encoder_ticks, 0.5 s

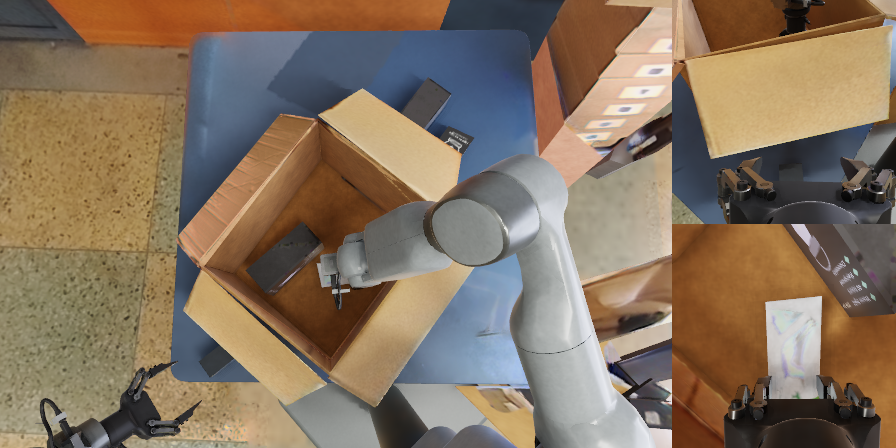R joints 52 72 -136 105 116 -22 0, 388 -192 40, 0 1 -100, 82 -58 -1, 50. L joints -43 -27 90 -88 -48 -3 66, 444 210 248, -9 -67 -74, -99 14 -1, 89. Camera 357 -101 1138, 13 -12 -98, -68 -74 0
2642,2868,504,3240,3362,1797,2053,50,1558,1738,3072,1051,1501,2017,2802,89

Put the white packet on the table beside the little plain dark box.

2789,2848,497,3312,3344,1751,1992,7,1480,1686,3043,990,1491,2131,2831,89
